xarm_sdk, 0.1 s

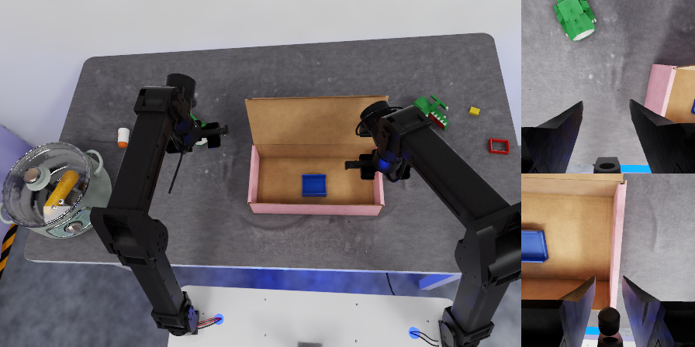R 336 -159 108, 2 1 -100, 1 -100 -1, 30. L 399 269 161, 13 -3 -99, 10 -99 5, 54. Camera -13 2 944, 40 14 -91, 4 -99 -13
right.set_servo_cartesian([336.3, -158.6, 108.5, -179.2, -1.1, 0.5])
right.set_gripper_position(294)
left.set_servo_cartesian([399.5, 269.4, 160.7, 177.3, -7.2, 5.9])
left.set_gripper_position(522)

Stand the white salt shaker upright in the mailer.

right.set_servo_cartesian([343.3, -165.4, 113.7, -180.7, -3.1, -0.5])
left.set_servo_cartesian([421.4, 333.6, 170.1, 176.4, -9.6, 7.6])
left.set_gripper_position(534)
